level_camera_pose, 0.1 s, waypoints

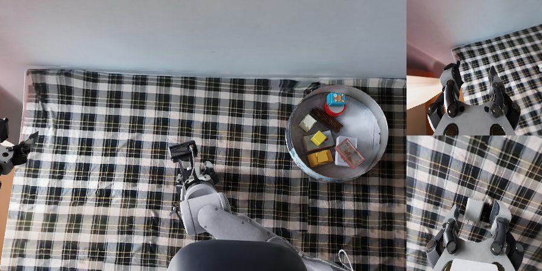R -23 1235 186, -12 86 50, 96 -1 26, 73. L -418 1038 254, 28 53 80, 94 1 -33, 60. Camera 1256, 0 97 23, 100 0 0
R494809296488586550596499526073 L395760314528553580594501467060

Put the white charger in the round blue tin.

R494810296487587549597500525019 L395760314528553580594500467060
